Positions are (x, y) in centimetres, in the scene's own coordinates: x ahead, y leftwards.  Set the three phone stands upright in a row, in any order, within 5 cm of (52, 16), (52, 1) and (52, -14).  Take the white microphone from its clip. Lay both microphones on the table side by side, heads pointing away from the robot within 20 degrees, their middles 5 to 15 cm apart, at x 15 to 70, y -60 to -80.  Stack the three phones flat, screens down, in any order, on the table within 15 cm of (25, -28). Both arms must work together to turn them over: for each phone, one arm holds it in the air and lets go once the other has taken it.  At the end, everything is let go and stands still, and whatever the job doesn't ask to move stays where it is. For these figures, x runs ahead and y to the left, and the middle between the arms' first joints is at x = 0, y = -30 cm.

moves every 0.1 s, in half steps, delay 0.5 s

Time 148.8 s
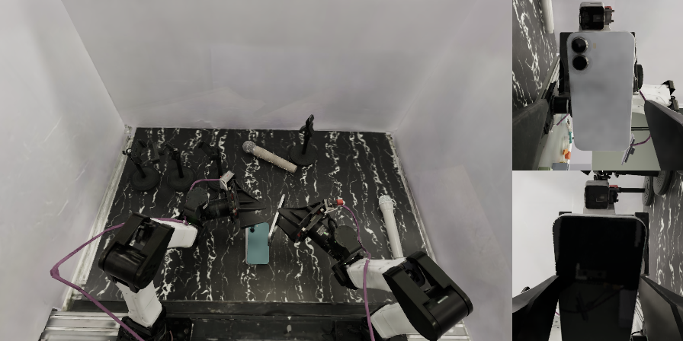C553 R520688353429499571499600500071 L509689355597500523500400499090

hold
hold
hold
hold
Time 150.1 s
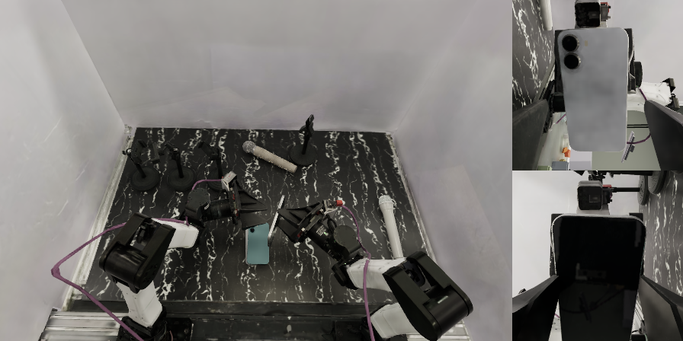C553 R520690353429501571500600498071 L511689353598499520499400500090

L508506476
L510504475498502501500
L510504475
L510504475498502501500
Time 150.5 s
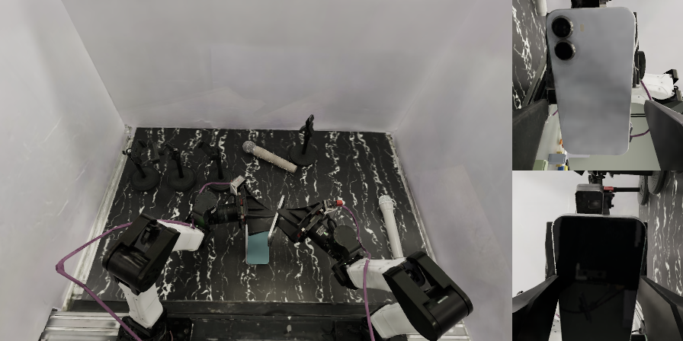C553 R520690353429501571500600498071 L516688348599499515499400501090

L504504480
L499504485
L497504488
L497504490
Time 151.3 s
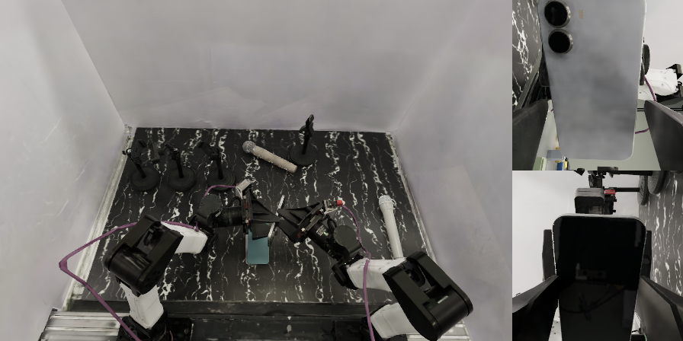C553 R520690353429501571500600498071 L519689344599499512499400501090

L500490500
L500494500
hold
hold
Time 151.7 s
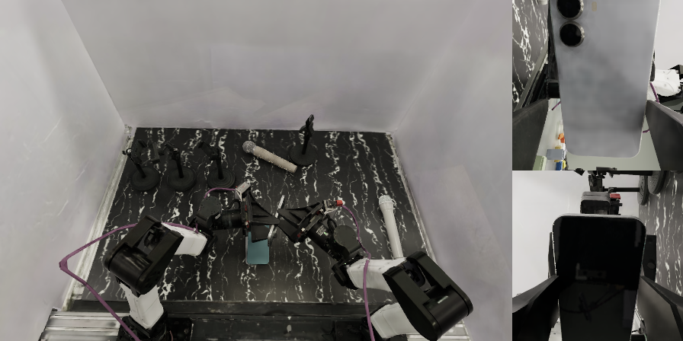C553 R520690353429501571500600498071 L519690343599501512500400503090

hold
L500502500498500501460
L500502500498500501460
L500502500498500501460
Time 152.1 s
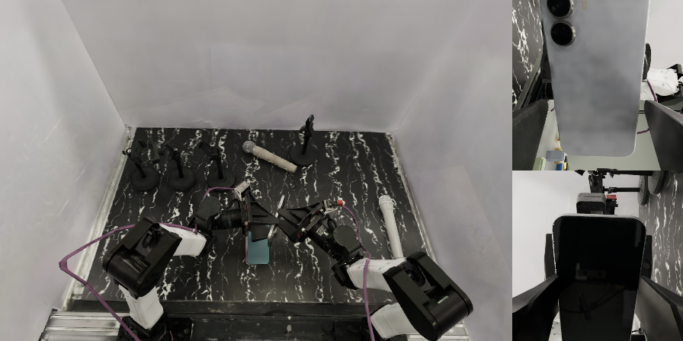C553 R520689353429501571500600498071 L518689343599500513499400502090

L500502500498500501460
L500502500500500500460
L500502500500500500460
hold
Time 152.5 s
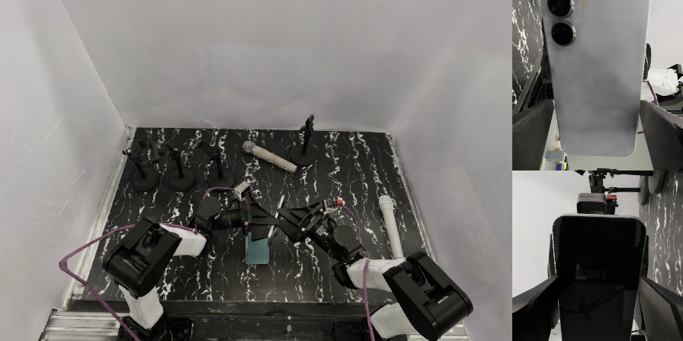C553 R520689353429501571500600499071 L518689343599500513499400502075

hold
hold
hold
R500500500501500502520
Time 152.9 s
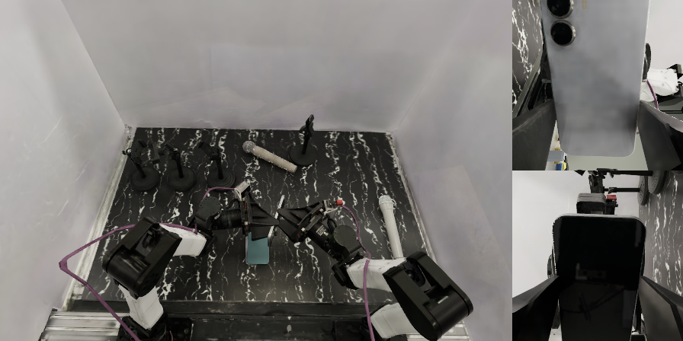C553 R520689353429501571500600499071 L518689343599500513499400502071

R500500500501500502520
R500500500501500502519
R500510500
R500514500
R500514500
R500514500
R511514508495504498500
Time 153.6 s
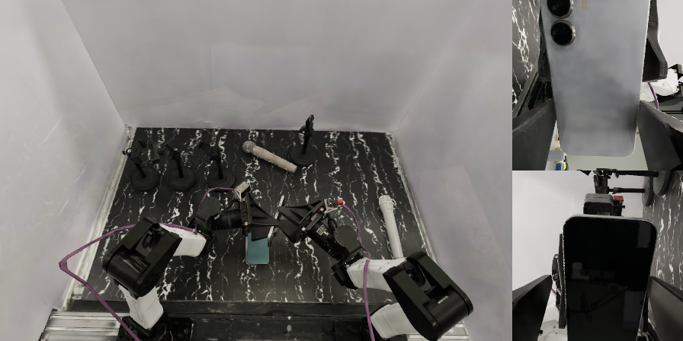C553 R520688353429498571499600501089 L518689343599500513500400502071

R524514517495508498500
R546514535497516495500
R562514550499522494500
R565514551498522492500
R544518550506514481500
R526522549513506472500
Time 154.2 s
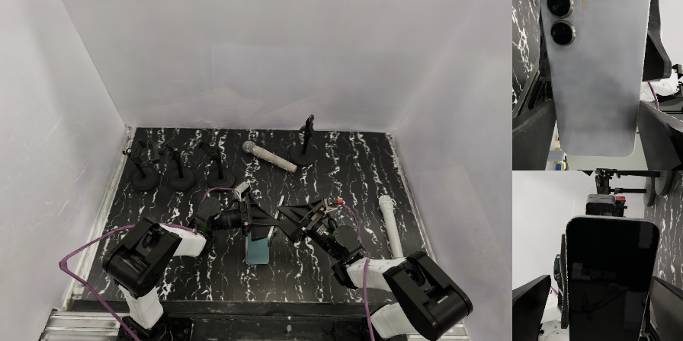C553 R520687353429498571498600501090 L518689343599500513500400502071

R500528545518496460500
R484536537518488451500
R474540528518482447500
R472546525519482444500
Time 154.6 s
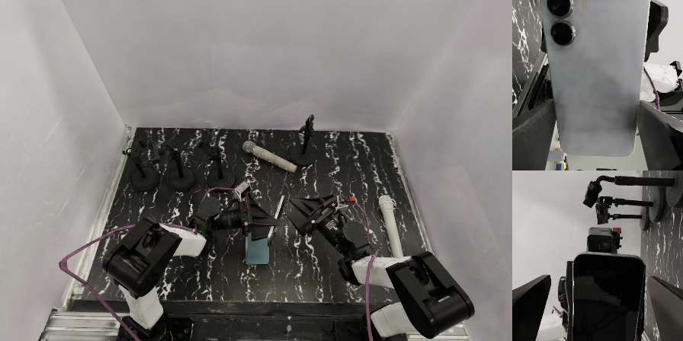C553 R530687361439498579498600502090 L518689343599500513499400502071

R473552527519482442500
R474558524516482441500
R475558526516482441500
R476556527517480443500
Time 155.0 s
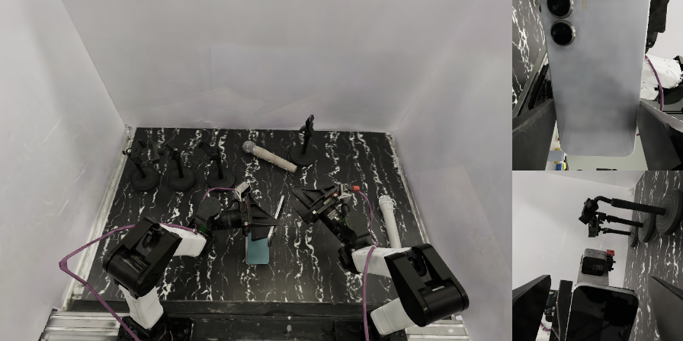C553 R531686369439496579511598513090 L518689343599500513500400502071

R475562532517480443500
R476564534516480441500
R480564536516480441472
R481564538519480442472
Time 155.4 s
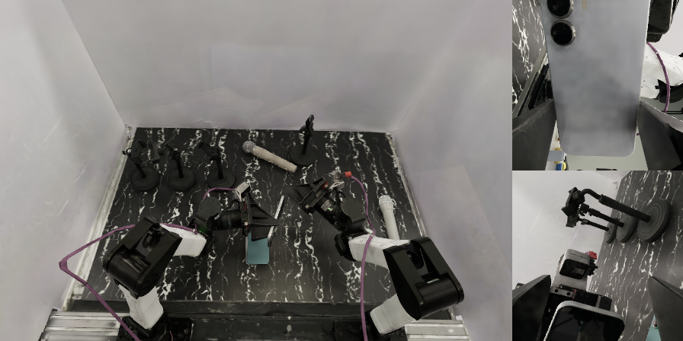C553 R527687374433500574531591528090 L518689343599500513500400502071

R482566540519480442480
R483570542517480443500
R484570545517480443500
R485566547517478443500
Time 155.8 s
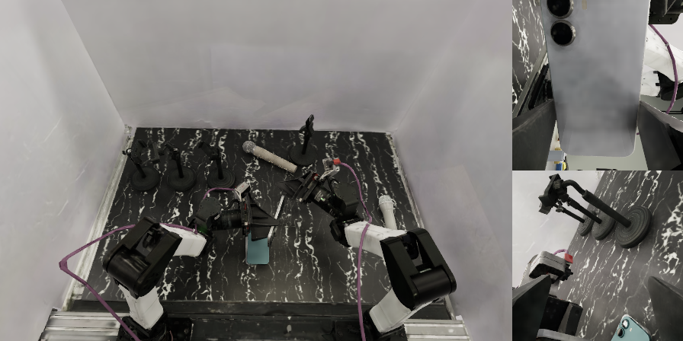C553 R524689381428506569547577542086 L518689343599500513500400502071

R487568551518478445500
R488570553517478443500
R490572554517478443500
R491574555517478443500
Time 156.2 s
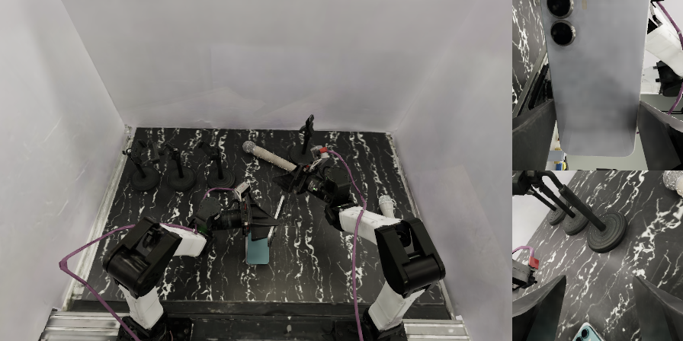C553 R521692390426514566560558555062 L518689343599500513500400502071

R493574559518478445500
R496574560516478446500
R497576562516478446500
R499576563515478444500
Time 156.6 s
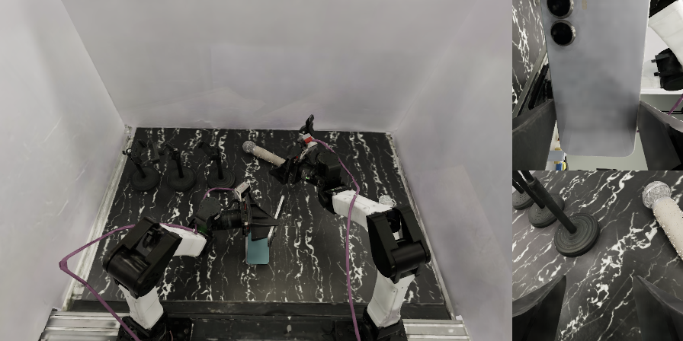C553 R519696402425521563566535566062 L518689343599500513500400502071

R502566537508482456500
R505568538506484457500
R508570543508486456500
R506560539506488462500
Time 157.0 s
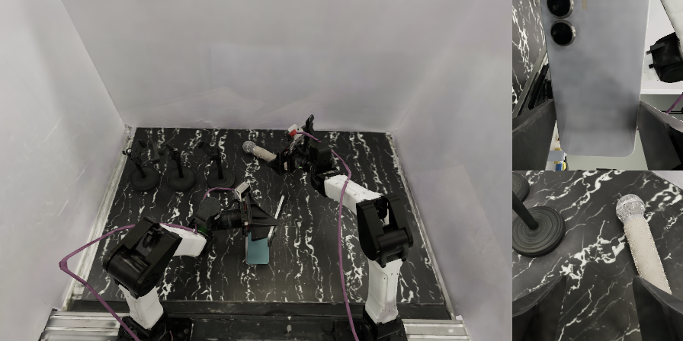C553 R518701415426529561566510575062 L518689343599500513500400502071

R509562533502490463500
R511564523499490465500
R510552515498492472500 L491502509499496503490
R509548500494496478500 L483502519501492506490
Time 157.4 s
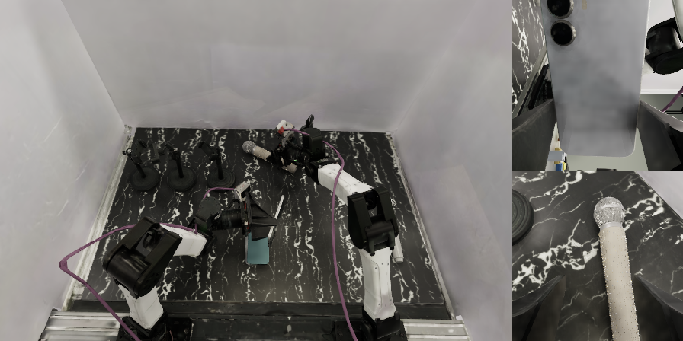C553 R517705425427535558559490580062 L518689343599500513499400502071

R510548484489498486500 L477508522502490519490
R510540484488498488500 L476514519504488531490
R507538483488498490500 L474514515508488543490
R507538483488498490500 L475516508511488550490
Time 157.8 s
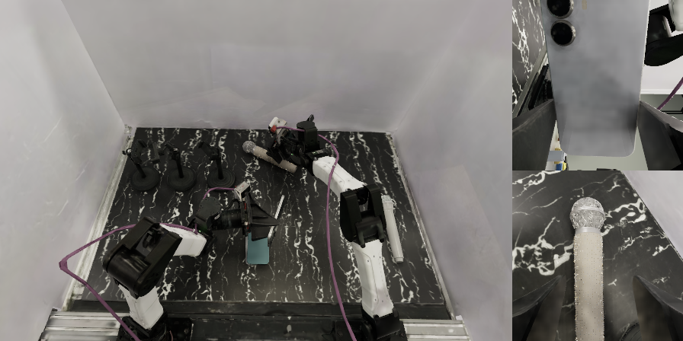C553 R516708434429539558553476581062 L518689343599500513499400502071

R505532487489500492500 L477530502510488557490
R504526489491500495500 L473548495504488563490
R501520493494500496500 L472558489501490566490
R498510496 L472558483501492566490
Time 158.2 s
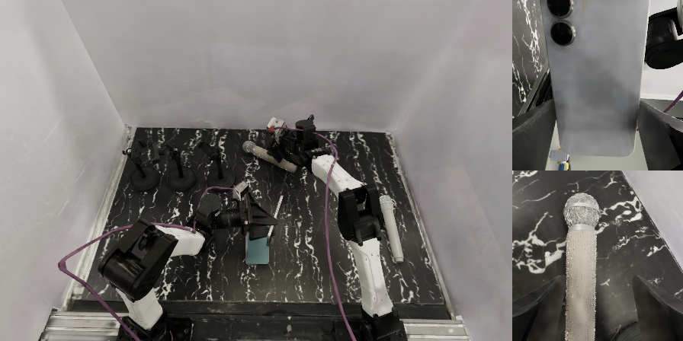C553 R517709435430542558551473581062 L517691345598507516507400502071

L472552480503494565490
R497496499 L470546479503494565490
R496492502 L466542481505492564490
R496492502 L464536480506492564490
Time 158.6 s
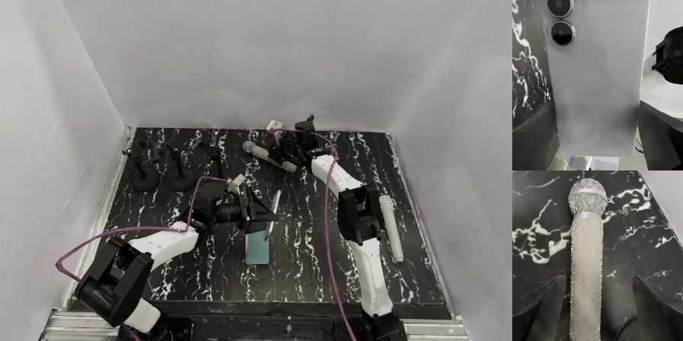C553 R518713433431546556550474583062 L515691348593527524529404496071

R496492502 L462536481506492564490
R496492502 L460532482506492564490
R496492502 L459532484506492564490
R496494502 L458538487505490564490
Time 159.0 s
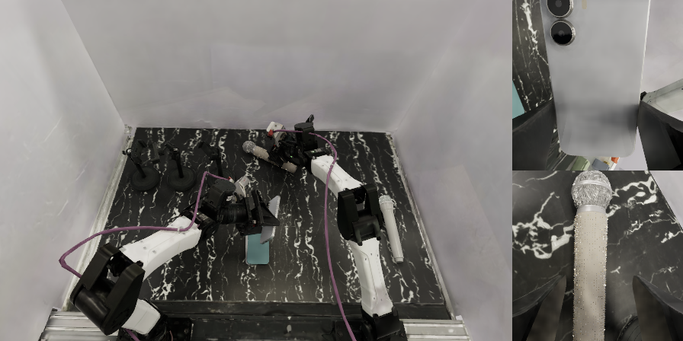C553 R518714432432548555550475583062 L515697347581552527555416496071

R496494502 L454548487502490568490
R496494502 L451552486500488569490
R496494502 L448550485503488570490
R498494501 L446542486503490565490
